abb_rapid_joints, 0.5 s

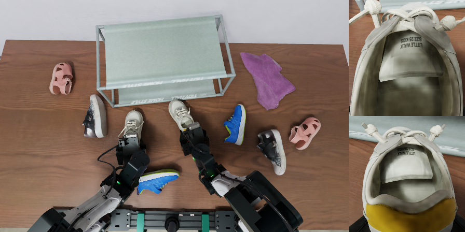R joints 37 104 21 55 14 7, 332 -55 44, 83 32 -45, 37 -93 2, 57. L joints -37 82 15 22 -34 -27, 283 161 38, 80 11 -59, 10 -99 -5, 59. Camera 150 6 848, 28 -1 -96, 2 -100 1
T_ROB_R: MoveAbsJ [37.1,104.0,21.1,55.3,13.5,6.6], vmax, fine, tool0;
T_ROB_R: g_MoveTo 56.8;
T_ROB_L: MoveAbsJ [-37.4,81.9,14.5,22.0,-34.5,-26.6], vmax, fine, tool0;
T_ROB_L: g_MoveTo 58.7;

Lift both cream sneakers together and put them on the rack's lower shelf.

T_ROB_R: MoveAbsJ [37.3,102.4,21.6,55.0,13.2,6.7], vmax, fine, tool0;
T_ROB_R: g_MoveTo 50.3;
T_ROB_L: MoveAbsJ [-37.5,80.5,16.0,22.6,-35.2,-26.8], vmax, fine, tool0;
T_ROB_L: g_MoveTo 48.3;
